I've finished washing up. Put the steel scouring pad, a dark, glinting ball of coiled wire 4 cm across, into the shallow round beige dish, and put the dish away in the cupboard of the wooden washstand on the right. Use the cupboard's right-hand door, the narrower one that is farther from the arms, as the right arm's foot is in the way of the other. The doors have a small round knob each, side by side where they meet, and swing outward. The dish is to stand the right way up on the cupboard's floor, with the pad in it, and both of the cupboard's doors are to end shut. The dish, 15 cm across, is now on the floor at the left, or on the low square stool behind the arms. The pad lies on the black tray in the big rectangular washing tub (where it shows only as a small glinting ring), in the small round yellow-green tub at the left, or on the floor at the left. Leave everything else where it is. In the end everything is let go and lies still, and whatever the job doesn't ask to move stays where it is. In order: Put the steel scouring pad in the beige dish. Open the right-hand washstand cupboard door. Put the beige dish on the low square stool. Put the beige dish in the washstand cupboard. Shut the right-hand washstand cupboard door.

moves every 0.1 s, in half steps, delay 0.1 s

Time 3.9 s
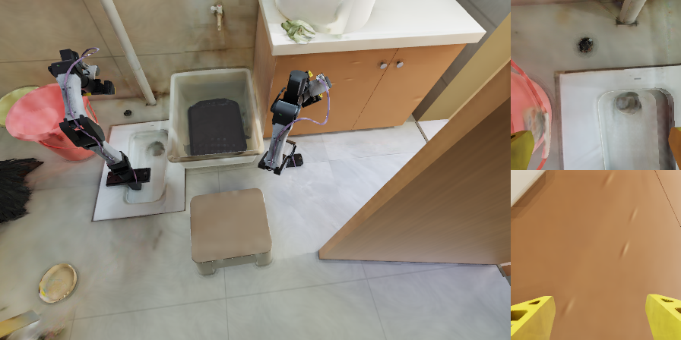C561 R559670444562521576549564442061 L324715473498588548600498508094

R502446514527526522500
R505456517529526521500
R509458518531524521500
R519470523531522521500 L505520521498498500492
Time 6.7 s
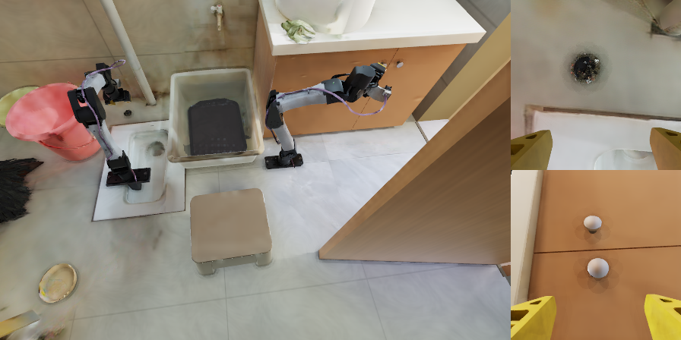C561 R625673458573511567491599494060 L319761504495595532598499521068

R528494504506484489500 L484536510496496499500
R530500503505486491500 L485536506494496499500
R524502504505488493500 L487532504494496499500
R516498502503490492500 L489526504
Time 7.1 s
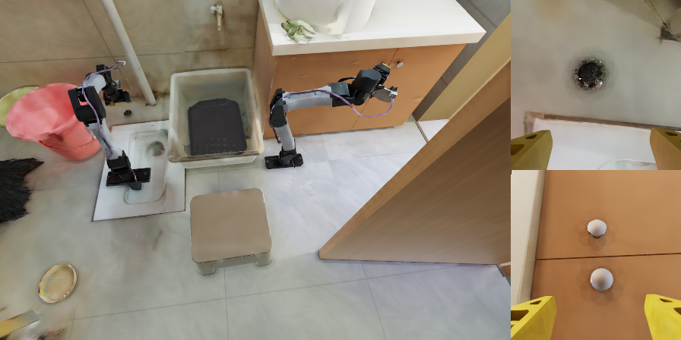C561 R630673459569506573493600498060 L317765506494595531597499523068

R512496502503492492500 L489522504
R514496500501492492500 L489522504
R516498501503492492500 L490522502
R516502501503494494500 L490522500
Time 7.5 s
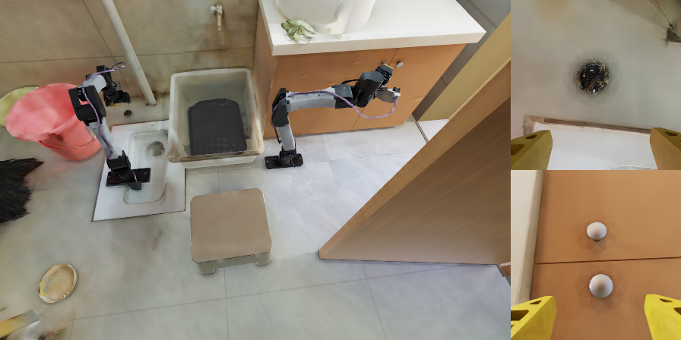C561 R632674459566504575494600500060 L316767506494595531597499524068

R510500500501494494500 L494520499
R504496499499496494500 L494518497
R500494498499496494500 L497518495
R500494498499498494500 L497516493
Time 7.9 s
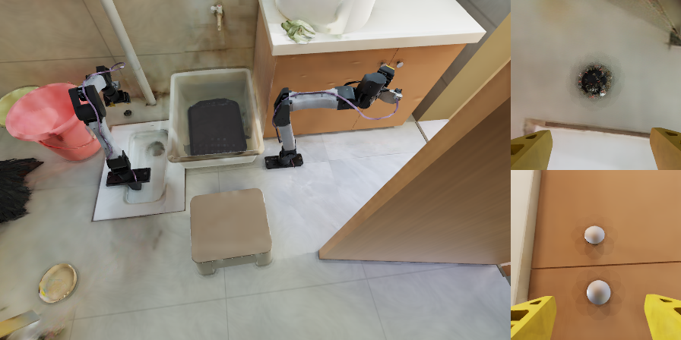C561 R634675459565503576494600501060 L315768507494595532597499524068

R500494498499498494500 L497516493494498499500
R500494498499498494500 L497518493494498499500
R500496498 L499516494
L499510494
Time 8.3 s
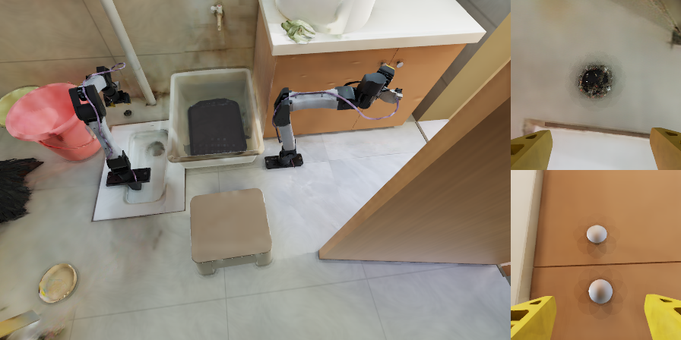C561 R634674459564502576495600501060 L315769507494595530597499524068

L499502496
hold
hold
hold
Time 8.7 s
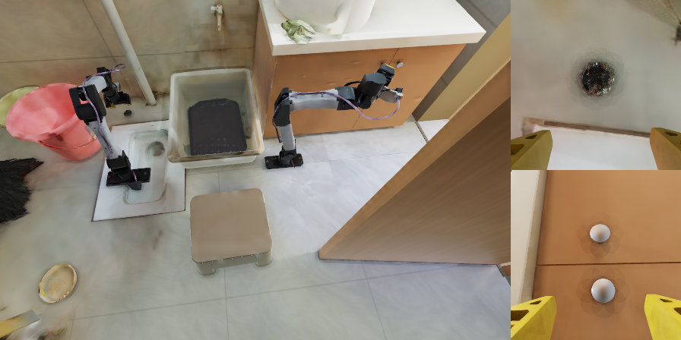C561 R634673459564502577497600501060 L315770507494595529597499524068

hold
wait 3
R525502518 L499526508
R549502536 L495554517
R558500542 L493566521
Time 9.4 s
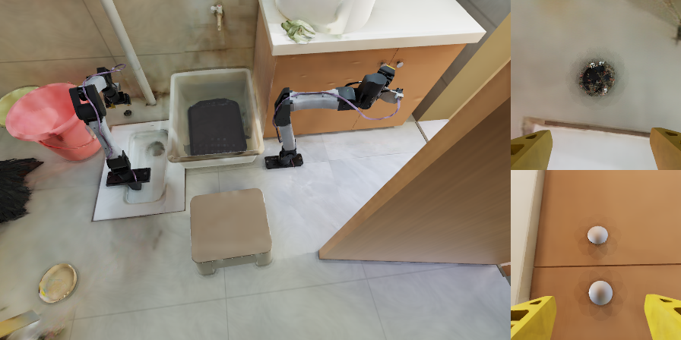C561 R635675460564503577496600500060 L314771507494595529597499525068

R561488550 L492578527
R554472545500506490500 L491570531
R550464540500506488500 L490560537508500501500
R534466526502506488500 L491540529508500501500
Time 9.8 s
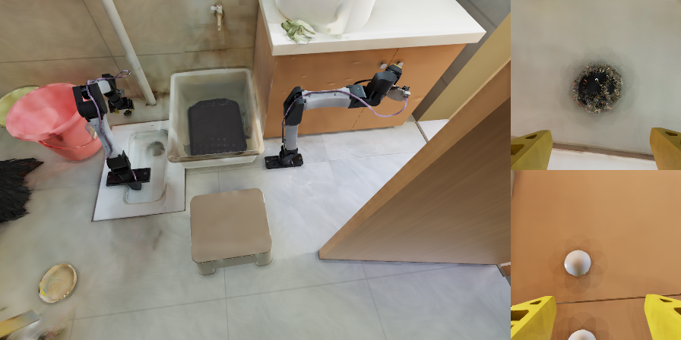C561 R646679468562505578492600500060 L314783508494596526597499525068

R529472521502508490500 L492532527508500503500
R525472522501506492500 L492528523508500501500
R522468526501504492500 L494530523506500501500
R521470523501504492500 L495532517
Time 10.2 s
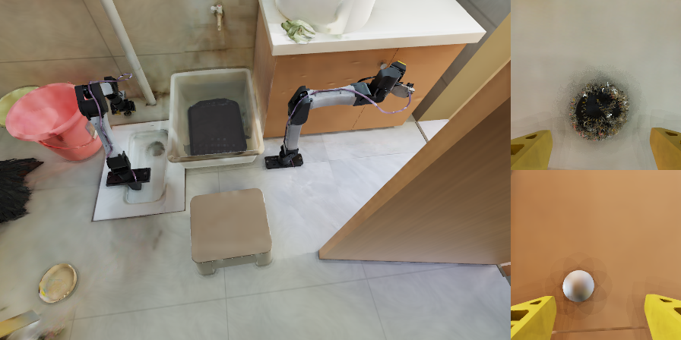C561 R651678472563505578493600499060 L313789511494596528597499525068

R517476519501504494500 L498528516
R516476517501504494500 L498522516
R514476516501504494500 L498520516
R514476516501504494500 L498520514
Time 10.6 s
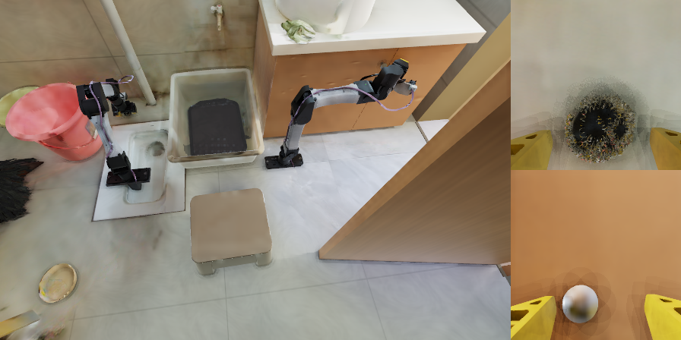C561 R654678475563504577494600499060 L313793512494596527597499525068

R512476516501504494500 L498520514
R508478513501504494500 L498516512
R505478509501504494500 L498514510
R501478506501502494500 L499514508
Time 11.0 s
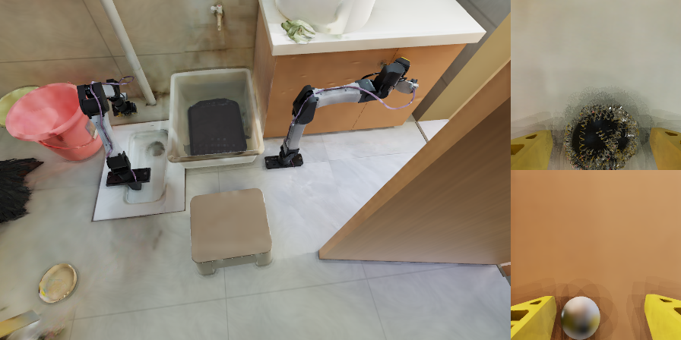C561 R655678476563504577494600499060 L312794513494596528597499525068

R501478504501502494500 L499514506
R501478504501502494500 L499514506
R499478504501502494500 L501514504
R499480504 L502514500
